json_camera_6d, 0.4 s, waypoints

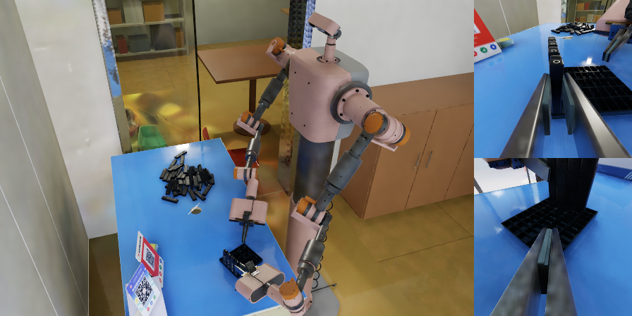R 27 313 1492, -16 84 -51, -98 -10 15, 0. L 8 386 1354, -58 -18 80, 79 -34 50, 9. Camera 1141, 0 -83 -56
{"right": {"position": [0.027, 0.313, 1.492], "rotation": [-0.075, -0.530, -0.845, -0.984, -0.100, 0.150], "gripper": 0.000}, "left": {"position": [0.008, 0.386, 1.354], "rotation": [-0.184, -0.923, -0.338, 0.795, -0.342, 0.501], "gripper": 0.009}}

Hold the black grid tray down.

{"right": {"position": [0.027, 0.329, 1.500], "rotation": [-0.065, -0.531, -0.845, -0.985, -0.103, 0.141], "gripper": 0.000}, "left": {"position": [0.008, 0.386, 1.354], "rotation": [-0.184, -0.923, -0.338, 0.795, -0.342, 0.501], "gripper": 0.000}}
